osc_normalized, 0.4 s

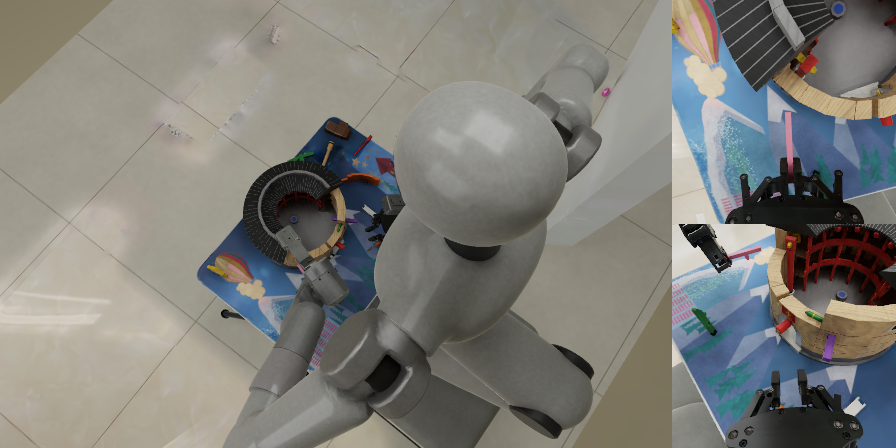R 194 -84 84, 46 68 -57, 83 -56 0, 19. L 228 115 106, 25 -5 -97, -22 -98 -1, 5. Camera 14 285 1431, 19 -23 -95, -78 -63 0

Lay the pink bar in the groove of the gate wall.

[0.000, 0.000, 0.000, 0.000, 0.000, 0.000, 0.48, -0.005, -0.282, 0.065, 0.002, -0.008, 0.015, 1.00]
